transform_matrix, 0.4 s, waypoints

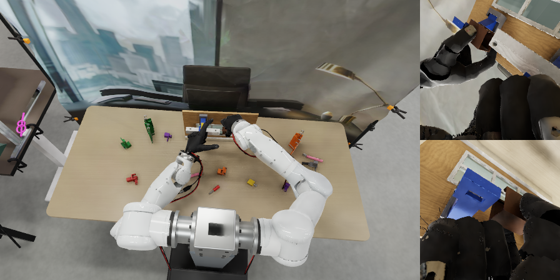R 529 -40 222, -4 26 -97, -100 -4 3, 24, tips -21 -134 203, -17 -163 197, -21 -125 110, -6 -125 109, 8 -117 98. L 478 22 256, 28 -96 -4, 92 26 31, 92, tips -69 79 201, -50 214 202, -19 123 108, -9 124 93, 8 116 92. Camera -135 20 1262, 50 2 -86, 7 -100 2
right matrix: 0.031 -0.999 -0.042 0.529 -0.966 -0.041 0.255 -0.040 -0.257 0.033 -0.966 0.222; gripper: 0.024; thumb: -0.021 -0.134 0.203; index: -0.017 -0.163 0.197; middle: -0.021 -0.125 0.110; ring: -0.006 -0.125 0.109; little: 0.008 -0.117 0.098
left matrix: 0.286 0.916 0.282 0.478 0.125 0.257 -0.958 0.022 -0.950 0.309 -0.041 0.256; gripper: 0.092; thumb: -0.069 0.079 0.201; index: -0.050 0.214 0.202; middle: -0.019 0.123 0.108; ring: -0.009 0.124 0.093; little: 0.008 0.116 0.092

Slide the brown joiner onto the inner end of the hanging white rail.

right matrix: 0.028 -0.999 -0.015 0.527 -0.964 -0.031 0.264 -0.039 -0.264 0.007 -0.965 0.211; gripper: 0.000
left matrix: 0.285 0.916 0.282 0.478 0.124 0.256 -0.959 0.022 -0.950 0.309 -0.040 0.256; gripper: 0.094; thumb: -0.068 0.080 0.201
